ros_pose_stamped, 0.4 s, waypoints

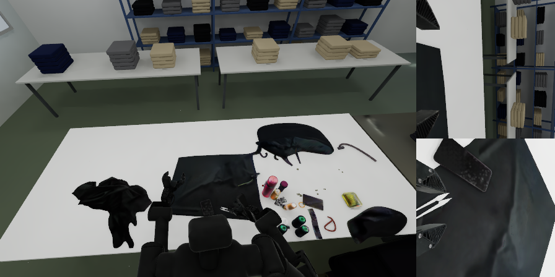R 361 -174 114, 51 47 -72, 63 -78 -7, 47. L 587 204 239, 95 -18 -24, -18 -98 3, 108. Camera -72 -8 1350, 65 -2 -76, -6 -100 -2
right_pose: {position: {x: 0.3607, y: -0.1744, z: 0.1135}, orientation: {x: -0.879, y: -0.298, z: -0.339, w: 0.153}}
right_gripper: {position: 0.0467}
left_pose: {position: {x: 0.5868, y: 0.2035, z: 0.2388}, orientation: {x: 0.784, y: -0.060, z: 0.614, w: 0.069}}
left_gripper: {position: 0.1080}

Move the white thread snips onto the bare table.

right_pose: {position: {x: 0.3630, y: -0.1558, z: 0.0744}, orientation: {x: -0.864, y: -0.455, z: -0.186, w: 0.106}}
right_gripper: {position: 0.0459}
